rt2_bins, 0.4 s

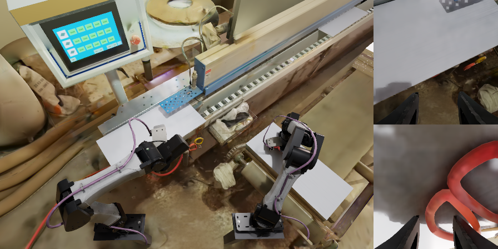R 362 -526 114, -2 -30 -96, 100 -9 1, 30. L 253 106 372, 69 8 -72, 19 -98 7, 36. Camera -137 14 1123, 55 -1 -84, -1 -100 0

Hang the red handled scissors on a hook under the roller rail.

0 128 128 128 128 128 128 169 128 128 128 128 128 128 154
